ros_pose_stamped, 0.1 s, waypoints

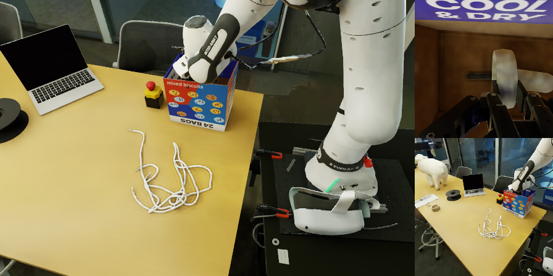R 460 -313 73, -1 -14 -99, -99 11 0, 25. Camera 339 521 839, 7 -62 -78, -99 -11 0
pose: {position: {x: 0.4597, y: -0.3125, z: 0.0725}, orientation: {x: 0.666, y: -0.742, z: 0.049, w: 0.052}}
gripper: {position: 0.0248}

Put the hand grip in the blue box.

pose: {position: {x: 0.4679, y: -0.3173, z: 0.0659}, orientation: {x: 0.671, y: -0.738, z: 0.048, w: 0.053}}
gripper: {position: 0.0000}
